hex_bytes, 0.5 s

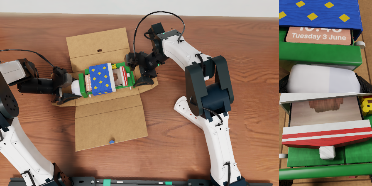R -26 714 381, -67 72 -16, -23 1 97, 87. L -258 713 320, 79 58 18, 21 1 -98, 68. Camera 750, -1 92 39, 100 1 0

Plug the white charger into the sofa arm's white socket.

87C82B7A27CF85479E8C48747ED7E082986F820BDA
